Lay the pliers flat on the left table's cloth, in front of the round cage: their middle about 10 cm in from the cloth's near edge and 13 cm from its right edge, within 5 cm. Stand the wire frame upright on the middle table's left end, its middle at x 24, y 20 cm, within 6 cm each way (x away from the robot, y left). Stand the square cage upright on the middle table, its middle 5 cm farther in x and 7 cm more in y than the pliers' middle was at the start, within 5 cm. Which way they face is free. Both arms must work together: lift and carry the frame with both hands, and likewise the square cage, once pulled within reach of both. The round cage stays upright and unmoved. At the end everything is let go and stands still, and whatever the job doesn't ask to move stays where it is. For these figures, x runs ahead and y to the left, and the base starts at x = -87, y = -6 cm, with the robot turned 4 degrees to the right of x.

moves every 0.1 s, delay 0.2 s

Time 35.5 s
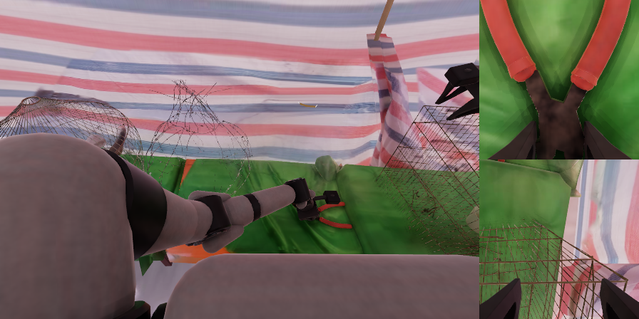C546 R637570363480594526495472596053e623528263 L569669339544590501501500400031e485585292

L500499500500500500470
hold
hold
L500493500
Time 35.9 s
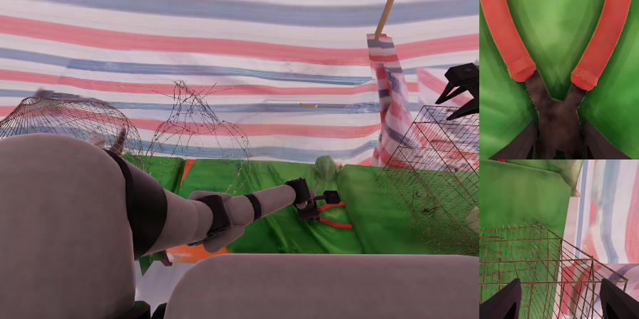C546 R637570363480594526495472596053e623528263 L569669339544590501501500400031e485585292

L500487500
L501474500
L502464501
L502466504
L500476504
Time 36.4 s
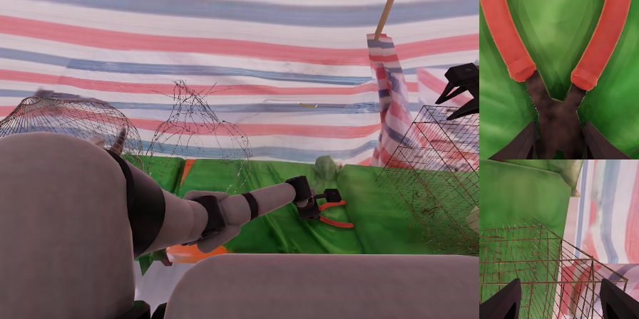C546 R637570363480594526495472596053e623528263 L569662338544590500502499400031e482585293

L498489501
L498497500
hold
L501497500
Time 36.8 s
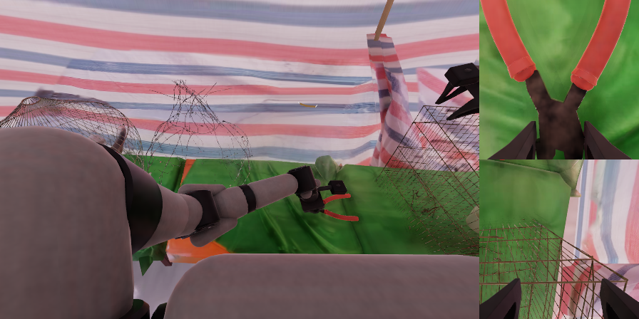C546 R637570363480594526495472596053e623528263 L569656339544590501502500400031e480583294

L501497500
L501497500
L502497501
L502497501
L501498500
hold
